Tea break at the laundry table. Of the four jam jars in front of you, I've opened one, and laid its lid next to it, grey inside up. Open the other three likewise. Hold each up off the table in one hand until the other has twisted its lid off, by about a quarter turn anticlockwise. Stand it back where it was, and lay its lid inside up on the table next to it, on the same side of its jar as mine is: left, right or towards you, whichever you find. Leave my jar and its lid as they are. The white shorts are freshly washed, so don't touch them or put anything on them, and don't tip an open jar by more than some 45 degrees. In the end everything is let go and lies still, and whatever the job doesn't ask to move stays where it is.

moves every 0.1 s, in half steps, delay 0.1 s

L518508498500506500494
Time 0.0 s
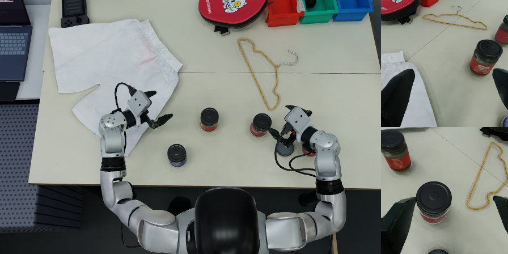C572 R562745340443552564569488571082e589732267 L480740350575538554558499419082e450732281

L534516495499510502494
L556528490499518504500
L568532487500520506500
L577534486500524506500
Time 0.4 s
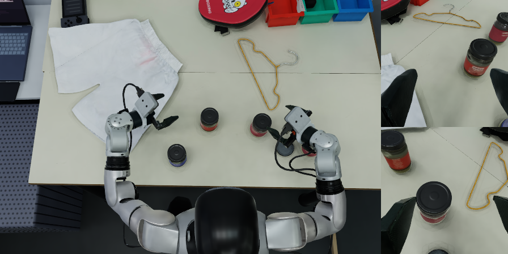C572 R562745340443552564569488571082e589732267 L487744348579539548552498415076e452733282

L554520491502516505500
L549518492502516505500
L549520493501516504500
L553522493501518504500
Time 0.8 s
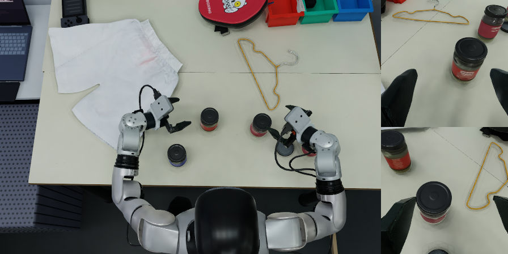C572 R562745340443552564569488571082e589732267 L497748346583540539543499410076e455735283

L544520494501514504500
L535516495501512504500
L527508496501508503500
L522506499501506503500
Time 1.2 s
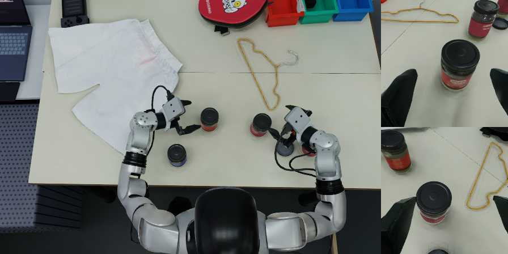C572 R562745340443552564569488571082e589732267 L504752345585542532536499407076e459736285

L520506498501506503500
L520506498501506503500
L517504500501506503500
L519504500501506503500
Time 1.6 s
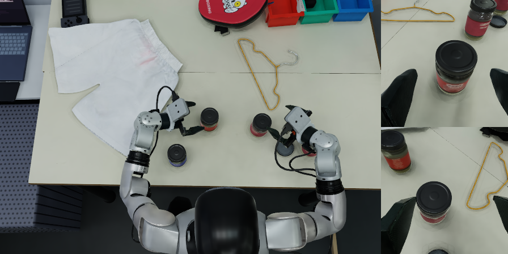C572 R562745340443552564569488571082e589732267 L507753344585543529533499406076e460737286

L520504498501506503500
L513502498
L508498501
L506496502
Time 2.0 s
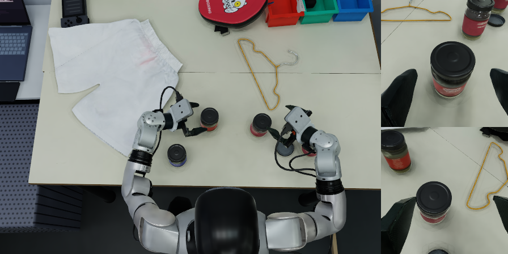C572 R562745340443552564569488571082e589732267 L509754344586544527531499405076e461737286

L506496502
L504496501
L504496501
L504496501
L502496501
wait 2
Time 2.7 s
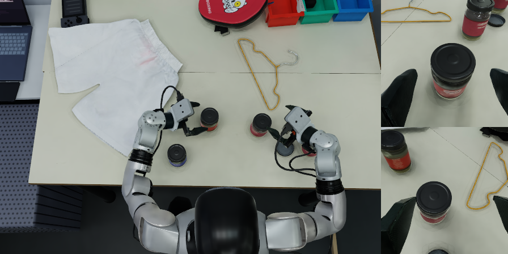C572 R562745340443552564569488571082e589732267 L510754344586544527530500405076e461736287

hold
hold
L506512502
L511524504
L523548508
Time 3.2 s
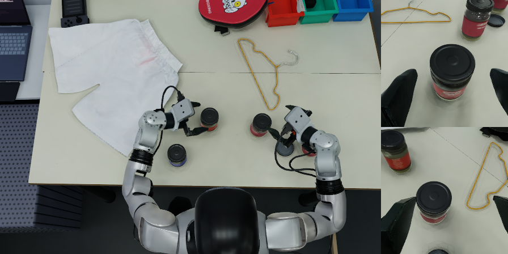C572 R562745340443552564569488571082e589732267 L510755344586544527530500405076e462737287

L531566508
L523552506
L517548506
L518548508
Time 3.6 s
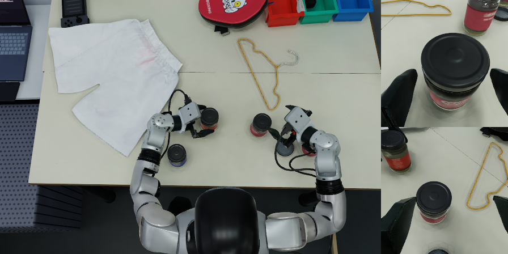C572 R562745340443552564569488571082e589732267 L515763345586543527530500405076e467739288

L519544506
L509532503
L502518501
L503508499
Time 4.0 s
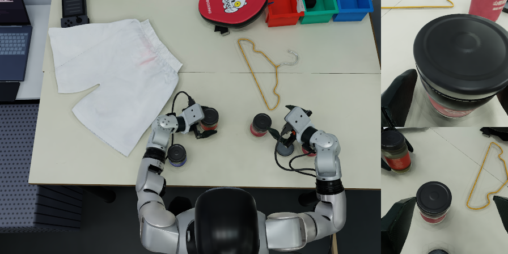C572 R562745340443552564569488571082e589732267 L518770346586544527530500405076e470739289

L503504497500502500460
L503502497500502500460
L503502499500502500460
L501502498500500500460
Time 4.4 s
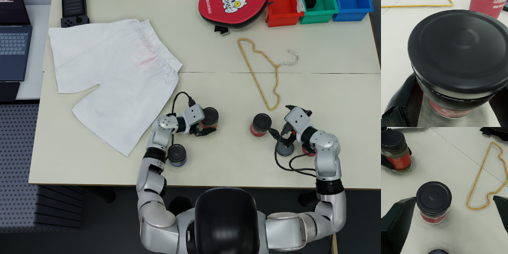C572 R562745340443552564569488571082e589732267 L518770346586544527530500405058e470738289

L501502498500500500460
L501502498500500500460
R479494493503494499491 L501482498
R460488488504488499491 L501462498
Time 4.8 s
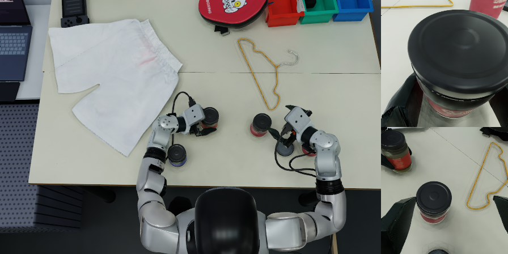C572 R562745340443552564569488571080e589732267 L518770346586544527530500405058e470738289

R435480480505480498495 L501434498503498499490
R424478476505476498500 L504412501505498498490
R414472473507472498500 L506402502506498496490
R438482479504480499500 L503426503504498495490
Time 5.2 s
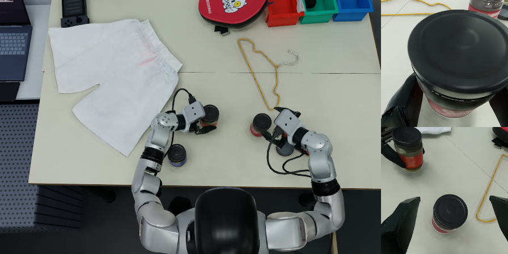C572 R552742337438551559561484578074e588732268 L517761346584546528531500405058e467738288

R438482479504480499500 L496434499508496496490
R432480477504478499500 L486440493513492498490
R418474474507474498500 L480434491517488500490
R440484477504480499500 L486448493513490498490
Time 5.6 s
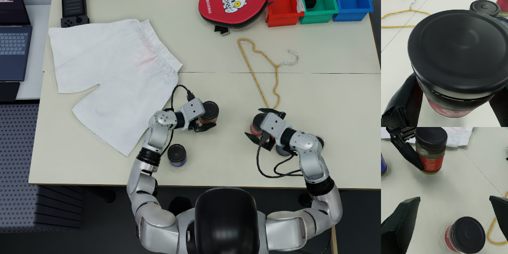C572 R541737334431550553551480584074e587732272 L516752345583546532534504406058e464737287

R438488477503480499500 L477460486515488499490
R433484475503480497500 L465472479518482502490
R419478472505474498500 L457472472524478504490
R441488476503482497500 L470468483522484503490
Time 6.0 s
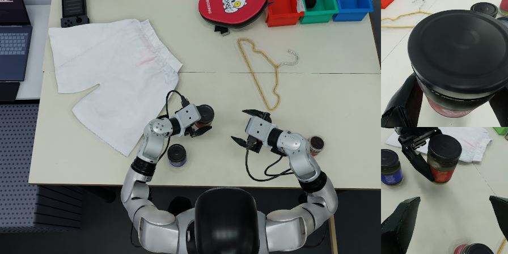C572 R530733330426548546540476589074e585732277 L511749341579545541541510410058e460739282

R443492476501482496500 L467468485522484503490
R434486475503480497500 L460472482524482504490
R421480473505474498500 L451476475525478507490
R442490478501480496500 L463474485521482505490
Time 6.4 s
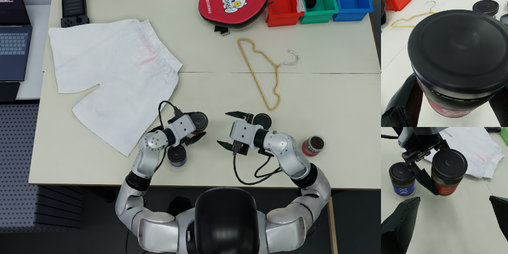C572 R518730326421548539529472592074e580730285 L506747336574543552549520415058e456742274

R445492477501482496500 L465472486523482506490
R444490479503482497500 L463478485521482505490
R442488478503482497500 L462482483521482507490
R453492482501484496500 L468478487520486505490
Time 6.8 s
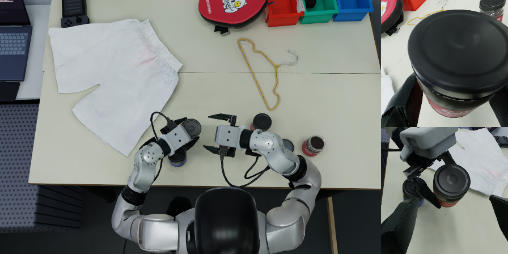C572 R508727323418548531517469593074e575729291 L500745332567540563556529422058e454743266

R462496487501488498500 L474478491518488504490
R477498494501492498500 L480482495514492503490
R480498495 L482484498511492504490
R480494495501494498500 L482488496511494504490
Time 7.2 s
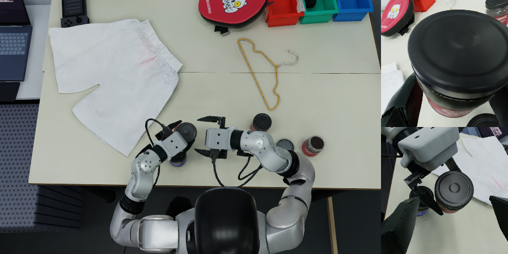C572 R502726320416548526511468594074e571727295 L497743330563537569560534427058e453744261

R479494495501494498500e491484514 L482490496509494503490
R480496495501494498500 L484490497509494503490
R482496492500494500500 L484488497509494503490
R481496494500494500500 L484490497509492503490
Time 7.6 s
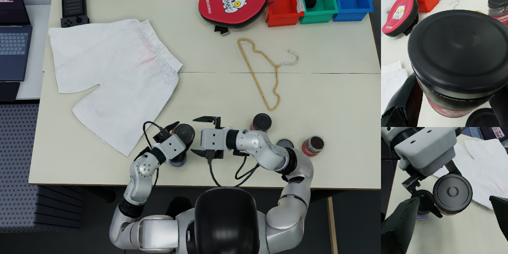C572 R500725320416549524508467594074e569725297 L496743329561535571561537430058e453744258

R481494494502494501500 L484492497509494503490
R488496498 L490492499508496503490
R492498499 L492492499506498502490
R496496501 L493492502506496502490
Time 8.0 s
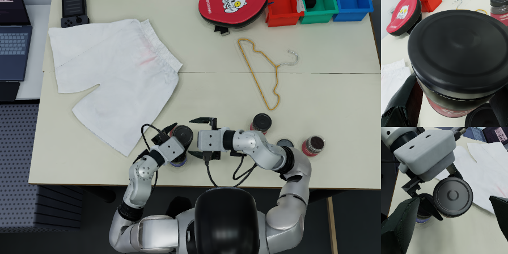C572 R497725319416549522505467594074e568725298 L494743328559534573562539432058e453744256

R496496501 L493494502
R496496501 L493494502
R496496501 L494496500
L496496501
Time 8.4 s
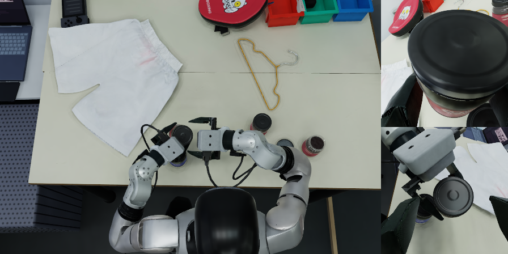C572 R497724319416549522505466594074e568725298 L494742328558534574562540433058e453744256

L497498501
hold
hold
hold
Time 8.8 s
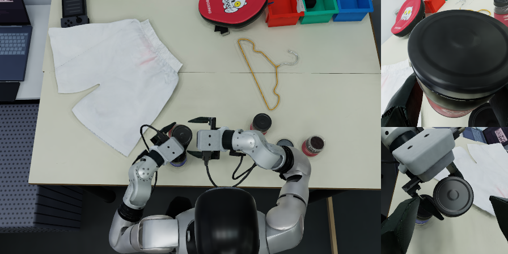C572 R497724319415549522505466594074e568725298 L494742329558533575563541434058e453744256

hold
R492508504
R485516506
R475532512
R469542521
R472540520
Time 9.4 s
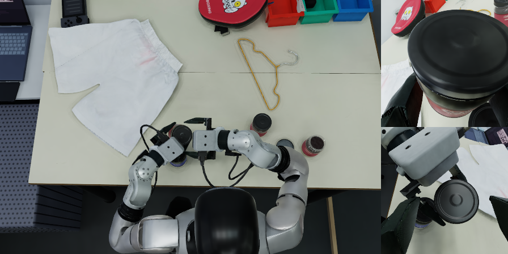C572 R493727319415548521504467594074e566726298 L494742329557533575563541434058e453744256

R479532518
R490518511501502498460
R497508508501502498460
R501502503500502500460
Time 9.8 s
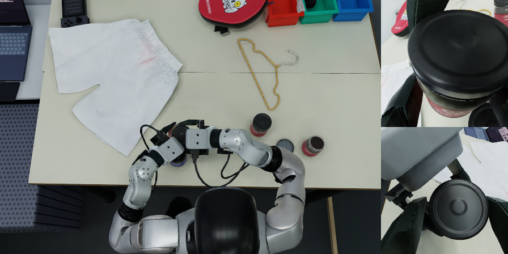C572 R490732322415549521504467594058e564728297 L494742328557533575563541434058e453744256

R502502501500500500460
R502502501500500500460
R502502501500500500460
R504502493503490497490 L503500492496512505490
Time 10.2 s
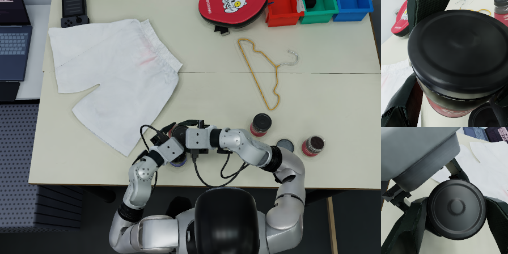C572 R490732322415549521505467594056e564727298 L493742329557533575563541434058e453744256

R507502486505480491490 L507500486495522509490
R510502478509468486490 L510500478492534512490
R511502474510462484490 L511500474491540514490
R512502472510458482490 L512500470488542515490
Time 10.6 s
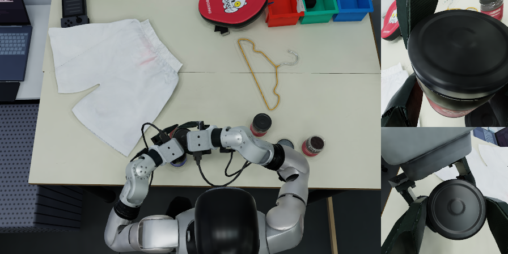C572 R491732319416552512491464593056e567725298 L495742326565539565550542425058e450741257

R512502472510456482490 L510500472488542515490
R513502473510456482490 L510500470488544515490
R513502473512456485490 L510500470488544515490
R515502474510456482490 L511502468487544514490
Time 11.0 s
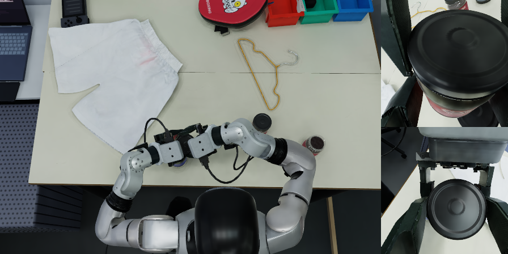C572 R493732314421560494463460584056e569719300 L497742320575550544524541412058e445736262

R515502474510456482490 L511500468487544514490
R515502475510460484490 L510500472487540513490
R514502477509464486490 L507500473490536511490
R512494485505478491490 L503500484492522506490
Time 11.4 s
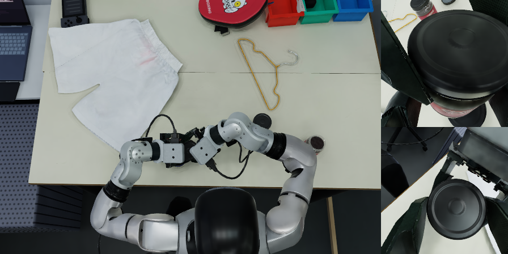C572 R495732309431569478439460568056e568715301 L499743315578559520497536407058e443732267

R508486490501490496490 L500498494495510502490e489476507
R506480496 Le487478502
R508478496 L496498501
R511478498 L497498501
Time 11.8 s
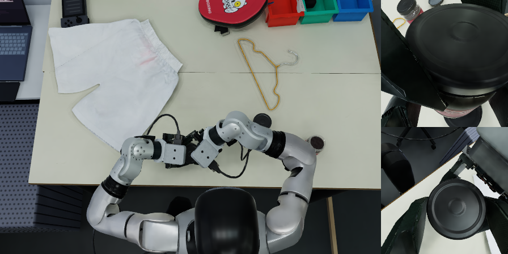C572 R496731307435571474432461562056e568714302 L500743313578562513489535407058e442729269

R513480498 L495498502
R512480496e516478497 L496498505
R506482494e513478498 L496496505
R504488495 L496496505
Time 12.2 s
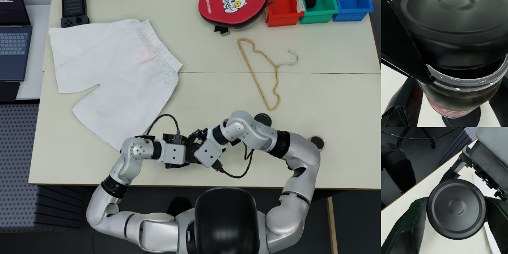C572 R499729307435572476433461563056e569712302 L500743313578561512489533406058e442728269

R498492493 Le494490498
R499492497 Le494490498
R498492499
R500492500 L503502497
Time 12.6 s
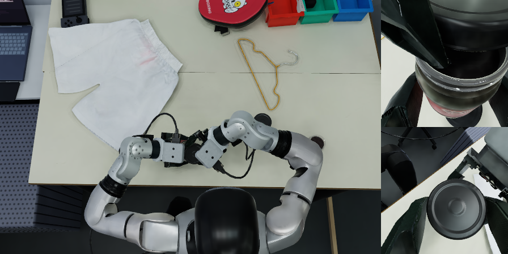C572 R499729306435571475433461563056e570710302 L499742313578561514490533406058e441727269

R500494500
R499496502
R499496502
hold
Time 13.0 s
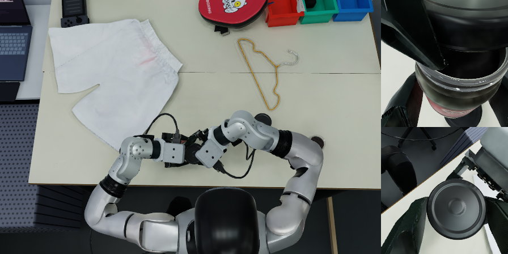C572 R499728306434571474433461563056e570710302 L499743313578561513490534406058e441727269

hold
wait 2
R513494494496502501490 L491498514497496497490
R525490489491504501490 L483494530494494494490
R535484484481504500490 L479494556489488490490
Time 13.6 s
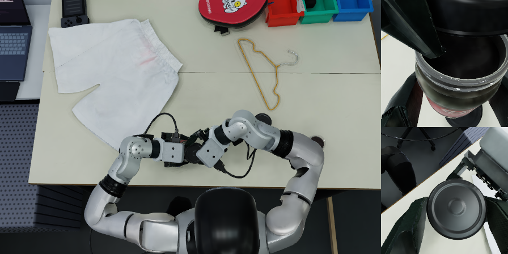C572 R500727306434570475434461564056e571710301 L498743314578561514491533406058e442727270

R538484481474504502490 L482494572486484487490
R530486485476504502490 L488500561486484487490
R520490492476506502490 L511510554485484488490
R510490495474504502490 L535516552485484488490e528506541
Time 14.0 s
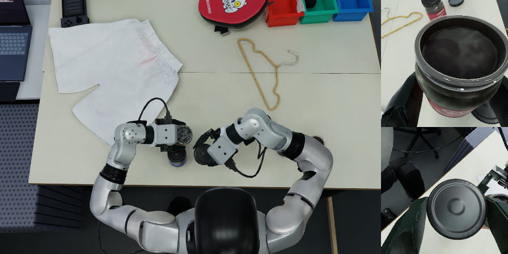C572 R506724304432566469436468570056e576710299 L496742325581556517502526403058e445728276

R508494501470506502490e505492498 L548520559485484488490e534508548
R504496506470506502490e503492499 L551526555483484488490
R501498504470506502490 L558526552484484486490
R498496506472506503490 L560524554485484488490
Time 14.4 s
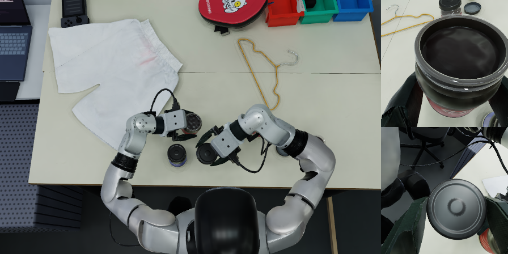C572 R507723305430560461439478576056e577709298 L505745335584550519513516402058e451730283

R499498502478504501490 L540516539491488495490
R499498504475504500490 L538524536491488495490
R498498506470504500490 L540536537492488493490
R497498508470506500490 L547536537492490491490
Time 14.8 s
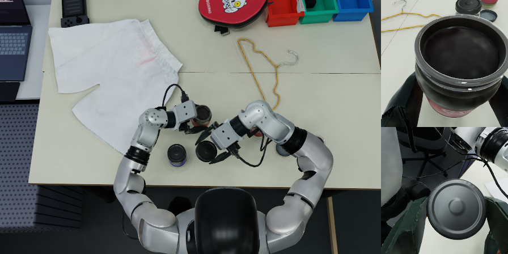C572 R506721306427552455442490581056e575709299 L514752343585547524524505403058e459733288

R499496508470506502490e495494502 L529548527496492494490
R498496506470506502490e497494503 L518560517498494495490
R498496506470504502490 L514562509
R497494509465506503490 L510560501501500496490
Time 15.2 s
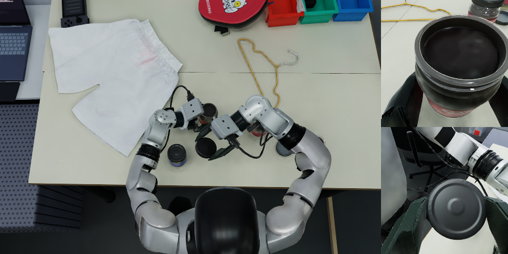C572 R506720308425544451446501584056e574709300 L517761346585545527530500405058e465735290

R497492509461506503490 L508554501
R496490511457508502490 L509536499
R496490511456508504490 L510518497
R495492513454510503490 L508506496
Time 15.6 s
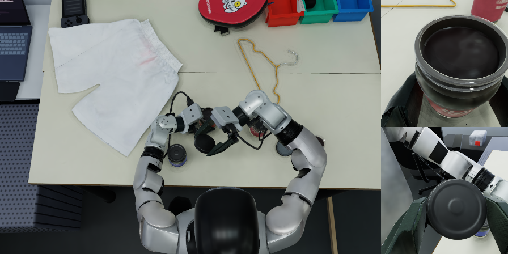C572 R505719310421531446449518584056e572710301 L517770347586542528531500405058e469737290

R495492513454508503490 L506506496
R498492512454508503490 L508506496497502503519
R498492512454508503490e492500504 L508506494497502503519
R498492512454508503490e492500504 L508504494497504503516
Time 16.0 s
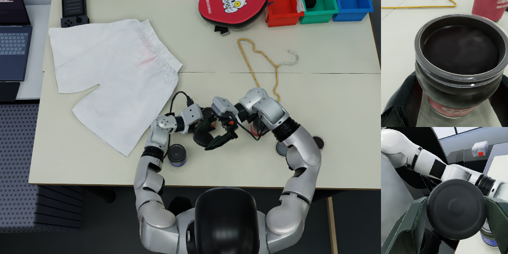C572 R504717313417515446454537580056e569712302 L517770347586542529532501405066e469737290

R496492511454508503490 L509500492
R495488513454508503490 L495478490
R495490513454508503490 L482450492
R496492511459508503490 L472428488
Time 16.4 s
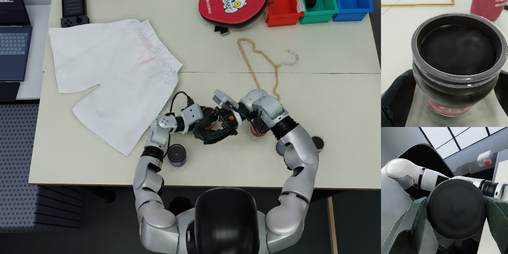C572 R504715316414500448457556571056e568712302 L516769347585544527530500405075e468737290

R497494509465506503490 L473420487
R497492508469504504490 L471416486499498496500
R496496505478502503490 L480440491
R497496503478504503490 L468452483506496489500
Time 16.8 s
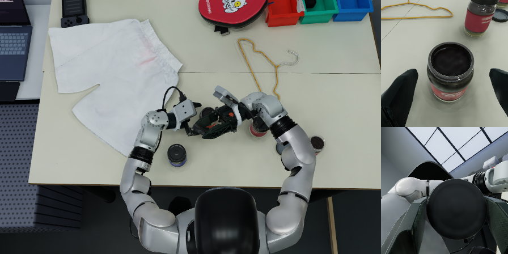C572 R503714318412489453459568561056e567713302 L510756345585545527530501405075e460735287

R496496505476504502490 L451460475509492486500
R498494506470504502490 L434452471516490484500
R497492508470504502490 L434448469519488481500
R497492508469504504490 L433452468522488478500
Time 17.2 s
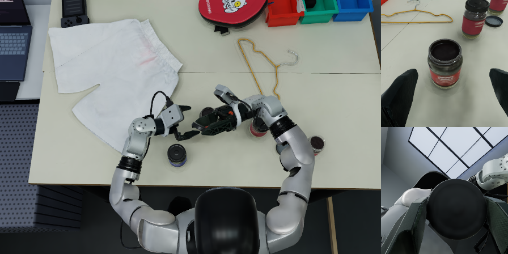C572 R503713320411482459460575553056e566715302 L502751340586539533535503406075e453736280

R496492507471504505490 L428454469524488479500
R497496503478502503490 L448460480520490484500
R495496502478502503490 L446462479520490484500
R492496504473502504490 L439462473521488482500
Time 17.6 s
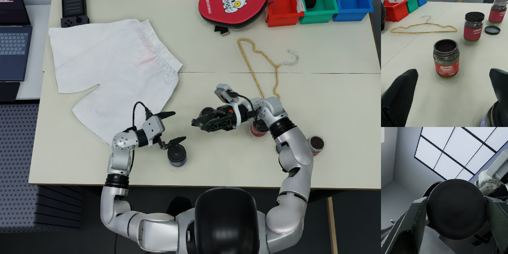C572 R502712322410475466461582543056e566716302 L491746334587524542542508409075e448737268

R492496506471504505490 L426462468523484482500
R482500511465504505490 L446444471529482478500
R471504511460506505490 L465432473532480473500
R450514510456506506490e455552491 L483424475536478470500
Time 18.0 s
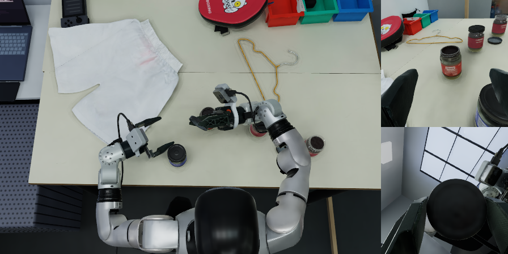C572 R500712324409468474461587531056e564719301 L482741329585509551550513414075e447739259

R444520510460506505490e447556488 L491430478532478473500
R456512506473504505490 L495448484524484481500
R468516508482504498490 L494458485520486486500
R467518504484502499490 L494466485515488486500
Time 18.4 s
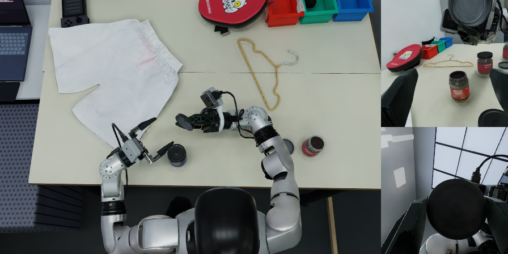C572 R492715326409461486459590514056e557726300 L481730326579488560561518423075e450742252

R465514498482500502490 L494470485515488486500
R470512500486500504490 L496474488512490489500
R475510498489500502490e469516492 L495480490510492491500
R482508496493498502490e474516491 L497488490504494493500
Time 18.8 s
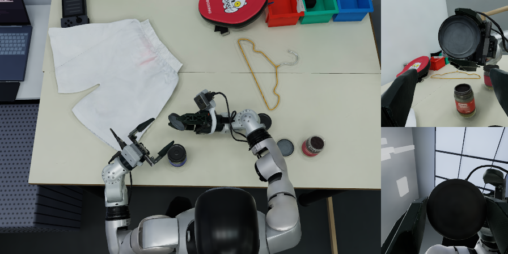C572 R486718327409459492458591506056e553728299 L481725324574476563567520429075e453744250

R486506493496498499490 L494488492504494493500
R487512494497498497490 L495488490506494494500
R482510490496498499490 L495486490506494494500
R479510488494496498490 L497486490507492492500
